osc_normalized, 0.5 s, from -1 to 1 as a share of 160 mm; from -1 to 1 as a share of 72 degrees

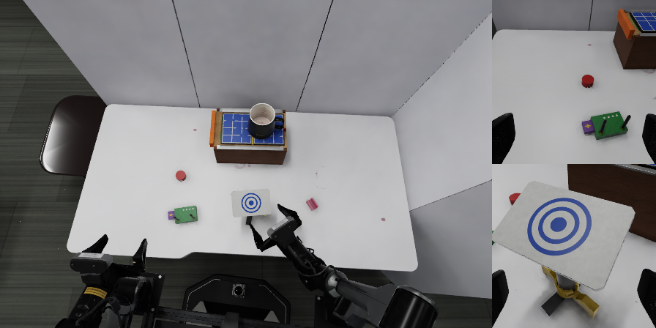R 225 -69 140, 71 56 -43, 60 -80 -4, 100. L 113 298 259, 87 -4 -49, -2 -100 5, 100. Camera 52 -18 996, 37 3 -93, 7 -100 0

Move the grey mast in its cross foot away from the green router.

[-0.026, 0.033, -0.038, -0.012, -0.016, 0.017, -1.00, 0.000, 0.000, 0.000, 0.000, 0.000, 0.000, -1.00]
